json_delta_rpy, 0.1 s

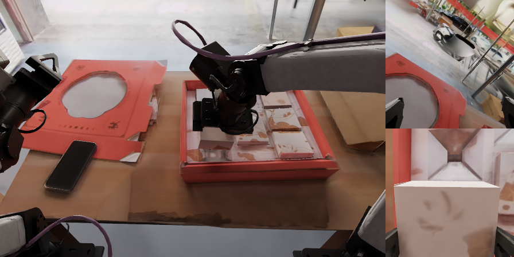R 281 -45 124, 38 17 -91, 7 -99 -15, 81. L 334 357 256, 100 0 0, 1 -81 58, 89. Camera -152 -14 579, 69 4 -73, 3 -100 -3

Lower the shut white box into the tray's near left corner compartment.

{"right": {"rotation": {"roll": 0.1, "pitch": -0.1, "yaw": 0.0}, "grip": 0.84}, "left": {"grip": 1.00}}
